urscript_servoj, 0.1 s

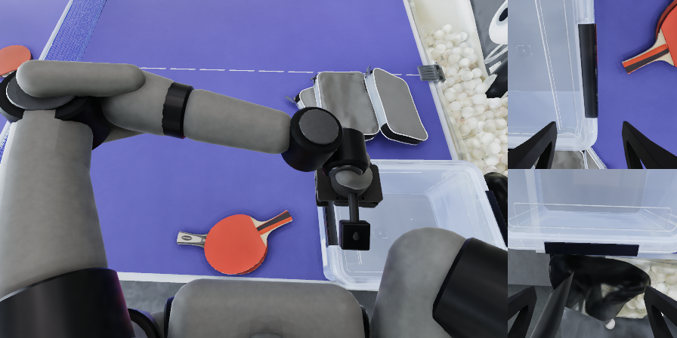R joints -42 127 -51 -106 8 -33 -61, 226 -526 283, 0 1 -100, 100 7 0, 89. L joints -87 21 -76 -127 -7 6 -77, 224 -143 275, 1 -8 -100, 1 100 -8, 53. Camera 49 12 775, 42 2 -91, 4 -100 0
servoj([-0.7317, 2.2185, -0.8874, -1.8507, 0.1462, -0.5745, -1.0680]) # right
rq_move(2) # right
servoj([-1.5209, 0.3659, -1.3277, -2.2135, -0.1237, 0.1117, -1.3363]) # left
rq_move(104) # left

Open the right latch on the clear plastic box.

servoj([-1.5324, 0.3410, -1.3138, -2.2196, -0.0929, 0.1750, -1.3434]) # left
rq_move(102) # left
